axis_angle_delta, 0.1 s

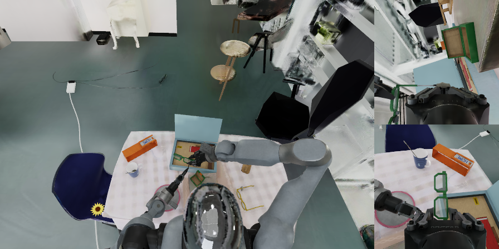R 441 51 242, 25 58 -78, 96 -26 11, 32. L 443 53 130, 81 -58 2, 17 21 -96, 0. Camera -114 61 1258, 63 0 -78, 2 -100 1

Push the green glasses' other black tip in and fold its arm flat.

right position: 0.0 0.0 0.0; rotation: -0.96 0.28 -0.04 0.1; gripper: 0.0
left position: 0.3 -0.5 1.5; rotation: -0.59 -0.11 0.80 0.1
